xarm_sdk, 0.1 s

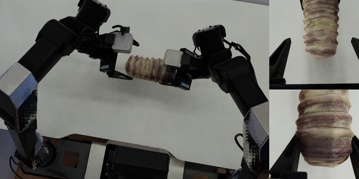R 302 -36 142, 0 71 -71, 100 0 1, 65. L 305 62 188, 0 -77 -64, -100 0 -1, 97. Camera 74 14 914, 20 3 -98, 17 -99 0
right.set_servo_cartesian([302.5, -36.1, 142.4, 179.5, -45.0, 90.5])
right.set_gripper_position(569)
left.set_servo_cartesian([304.7, 62.0, 187.8, -179.5, -50.1, -90.4])
left.set_gripper_position(850)

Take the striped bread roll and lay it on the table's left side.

right.set_gripper_position(217)
left.set_servo_cartesian([302.6, 52.9, 171.7, -180.9, -49.9, -88.8])
